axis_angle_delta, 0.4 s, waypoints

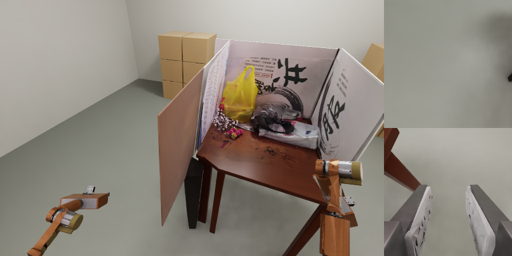R 475 -534 120, -3 -56 -83, -100 6 -1, 19. L 651 451 -26, 73 -1 -68, 0 -100 2, 84. Base. Camera 116 -1 753, 82 0 -58, 0 -100 0

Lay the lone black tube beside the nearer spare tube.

right gripper: 1.8
left rotation: 0.17 0.89 0.43 0.1
base: 2.1 -0.4 1.9
